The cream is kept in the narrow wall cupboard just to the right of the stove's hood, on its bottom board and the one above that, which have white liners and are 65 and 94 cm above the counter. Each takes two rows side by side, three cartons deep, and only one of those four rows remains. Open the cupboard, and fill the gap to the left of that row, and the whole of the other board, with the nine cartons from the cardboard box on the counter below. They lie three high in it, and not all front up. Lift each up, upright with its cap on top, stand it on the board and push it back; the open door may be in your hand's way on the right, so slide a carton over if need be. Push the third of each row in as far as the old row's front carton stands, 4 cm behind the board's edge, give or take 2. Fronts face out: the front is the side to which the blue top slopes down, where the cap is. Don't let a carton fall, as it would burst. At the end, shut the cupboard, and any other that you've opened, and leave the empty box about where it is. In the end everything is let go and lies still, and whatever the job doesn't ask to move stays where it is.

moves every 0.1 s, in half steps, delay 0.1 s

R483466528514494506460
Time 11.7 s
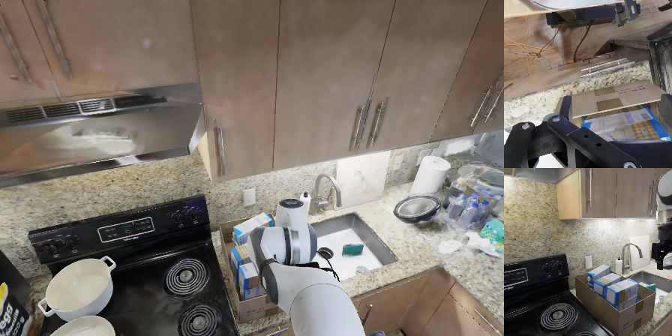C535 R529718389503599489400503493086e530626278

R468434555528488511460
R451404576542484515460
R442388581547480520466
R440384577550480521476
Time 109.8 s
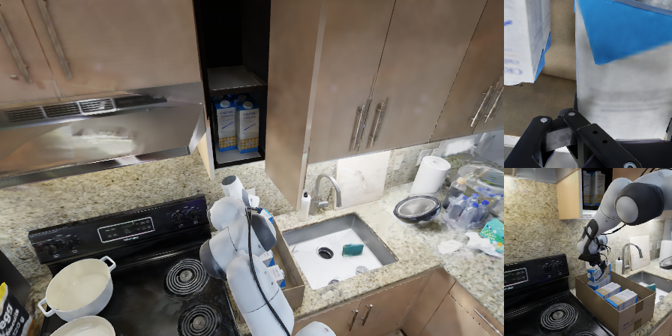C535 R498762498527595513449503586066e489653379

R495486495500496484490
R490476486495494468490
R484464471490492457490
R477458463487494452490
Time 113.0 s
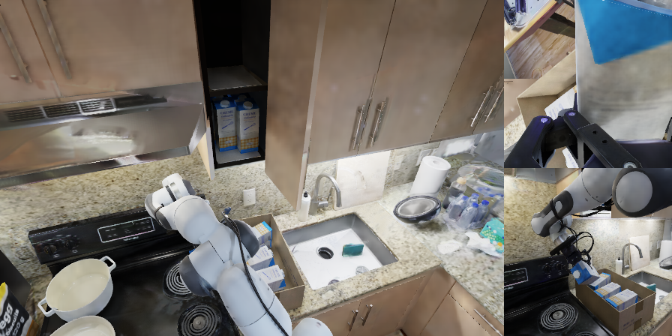C535 R457734434546574451420558514066e479650368

R456490417456504529490
R455498407449504533490
R457506404448504535490
R464518406445506534490
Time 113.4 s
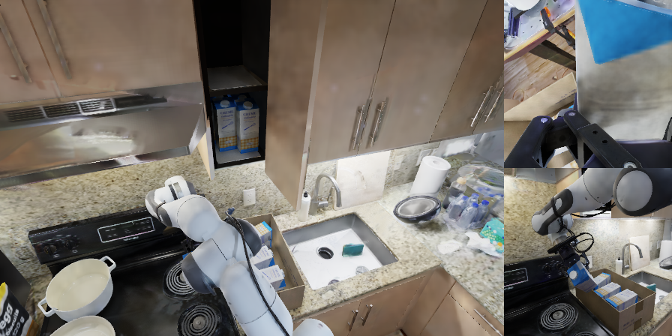C535 R450735424535570438412548504066e480650370

R470526407445506534490
R474532408443506535490
R477534409443508535490
R479534408441508535490
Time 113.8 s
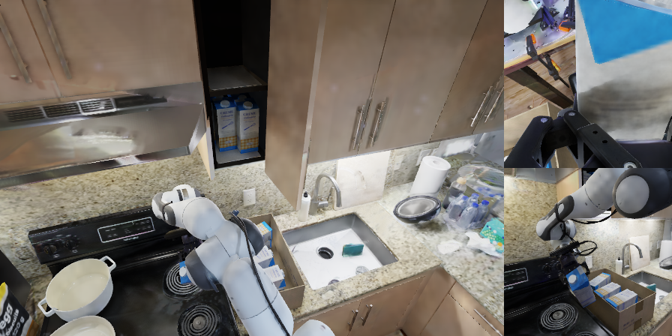C535 R447743414524560424406533496066e482653373

R479532410441508535490
R478536415441510535490
R477538419441510535490
R479546433445510532490
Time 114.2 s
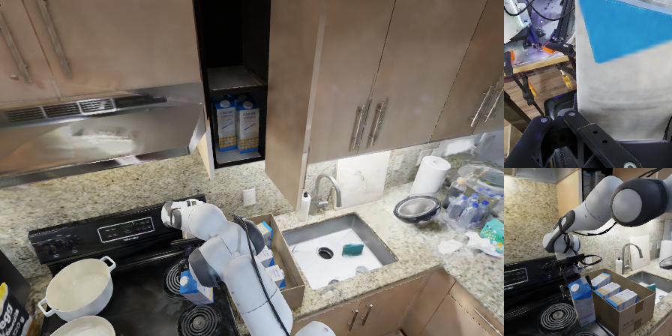C535 R445753404514545412402516492066e482660378

R481548445450510529490
R482532459458508522490
R482522474467506515490
R481510484474506511490
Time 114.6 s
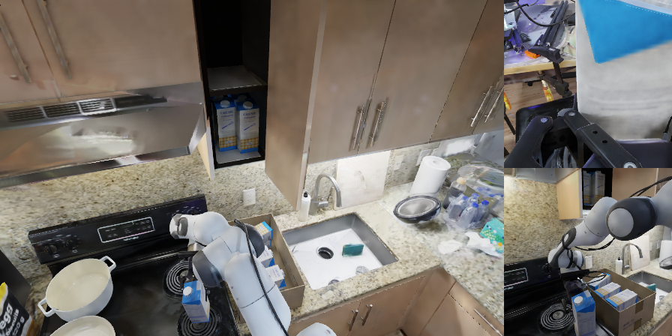C535 R445765398509533406400504492066e482668383

R482500488477506508490
R482496488479506506490
R484492488481506505490
R484490486481506505490
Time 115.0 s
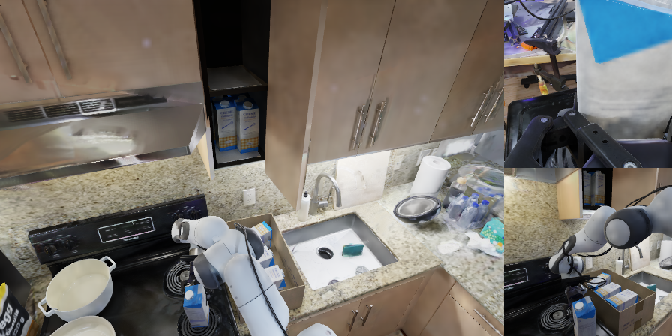C535 R444769399509531405400503492066e482674385

R484496486483506505490
R484502486483506505490
R483504484485506504490
R483510484485506504490
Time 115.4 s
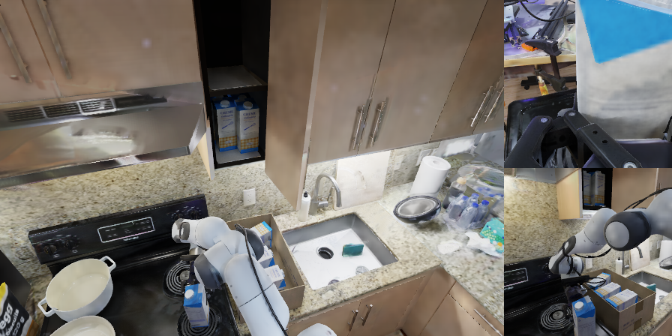C535 R444770399509530405400502491066e482675386

R485516483485506504490
R485514483487506504490
R485514483487508504490
R484514481487508504490
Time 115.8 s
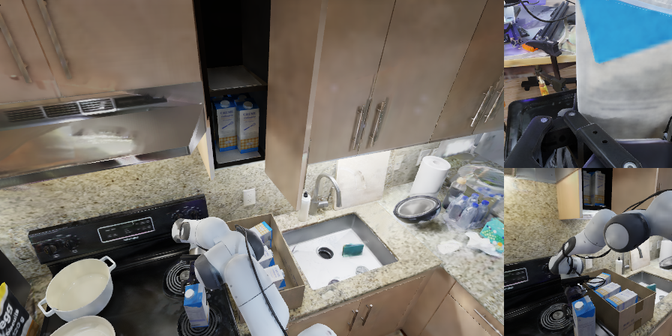C535 R444770399509530405400502491066e482676386

R484514481487508504490
R484514481487508504490
R484514481487508504490
R484514481488506503490
R484514481490506503490
